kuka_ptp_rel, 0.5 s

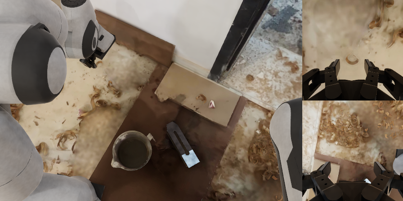R joints -8 -42 -12 -161 -9 119 33, 295 -339 260, 0 0 -100, -100 0 0, 85. L joints 5 19 3 -136 -3 154 71, 502 305 48, 0 -1 -100, -96 26 0, 49. Camera 59 -19 946, 34 8 -94, 24 -97 0

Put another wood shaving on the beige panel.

R: GRIP(84.9)
L: PTP_REL {A1 0.16, A2 3.98, A3 -0.41, A4 0.72, A5 -0.44, A6 3.25, A7 0.16}
L: GRIP(49.1)
